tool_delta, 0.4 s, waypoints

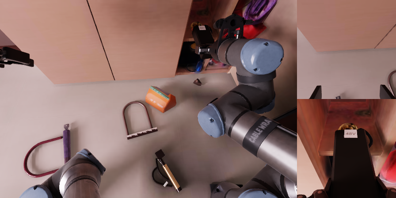R 236 452 483, -5 63 77, 100 0 7, 65. L -388 346 307, 3 88 47, 100 -3 0, 88. Camera 754, -1 88 48, 100 1 0

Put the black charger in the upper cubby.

R537501545500500500460
